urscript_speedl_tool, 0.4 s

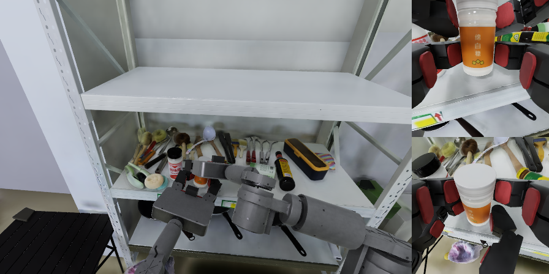R -1 524 660, -25 55 79, 96 25 14, 28. L -7 565 645, 25 21 94, 93 20 -30, 36. Base. Camera 623, 1 50 87, 100 -1 0

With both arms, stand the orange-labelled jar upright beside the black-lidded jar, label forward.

speedl(in_tool([-0.026, 0.001, 0.030, -0.15, 0.09, -0.50]), a=5) # right
rq_move(209) # right
speedl(in_tool([-0.034, 0.015, 0.027, 0.11, 0.27, -0.42]), a=5) # left
rq_move(192) # left
set_base([0.000, 0.000, 0.000])
